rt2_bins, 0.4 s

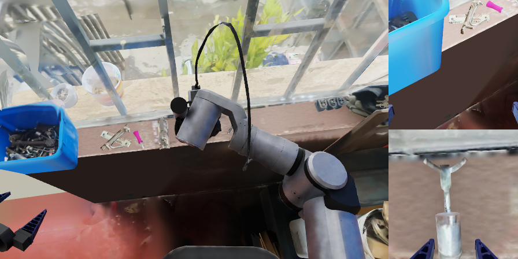R 486 -2 42, 36 4 -93, 9 -100 0, 36. L 244 413 180, 74 -31 -59, -39 -92 -1, 103. Camera 151 0 850, 39 2 -92, 0 -100 -2

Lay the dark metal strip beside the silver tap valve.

0 131 103 131 124 122 83 162 128 128 128 128 128 128 0
